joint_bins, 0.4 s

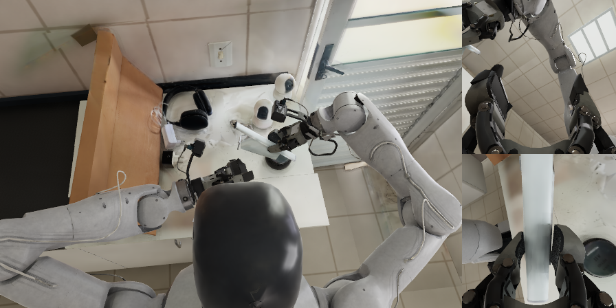R joints 23 -39 -8 -81 42 -39 69, 453 -120 232, -7 80 -60, 90 -21 -38, 32. L joints 111 45 -121 -139 -70 -35 19, 316 -34 361, 30 -95 7, -55 -12 83, 75. Camera 3 6 1107, 44 0 -90, -4 -100 -2

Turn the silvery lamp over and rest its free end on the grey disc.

126 103 124 140 83 126 114 0 128 128 128 128 128 128 128 159
